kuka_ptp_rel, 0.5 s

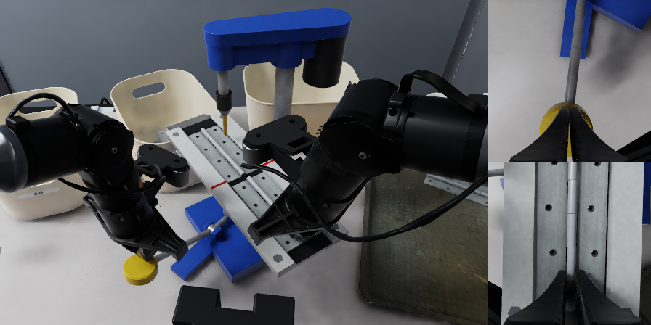R joints 59 78 -61 -8 59 26, 201 -81 193, 30 16 -94, 48 -88 1, 7. L joints -47 89 -59 0 60 -2, 228 121 122, 10 -8 -99, -61 -80 0, 0. Camera -116 6 597, 73 -5 -68, -7 -100 0

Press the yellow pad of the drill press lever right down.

R: PTP_REL {A1 4.75, A2 -7.38, A3 10.98, A4 -11.08, A5 -12.17, A6 12.57}
R: GRIP(22.1)
